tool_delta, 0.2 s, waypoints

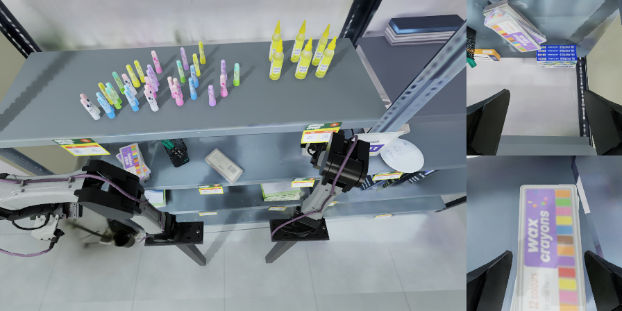R 358 826 597, 9 40 91, 99 0 -10, 86. L -508 653 287, -2 89 46, -100 0 -5, 87. Camera 880, 0 85 52, 100 1 0

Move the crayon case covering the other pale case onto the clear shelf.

R492503503497501501501 L500500500
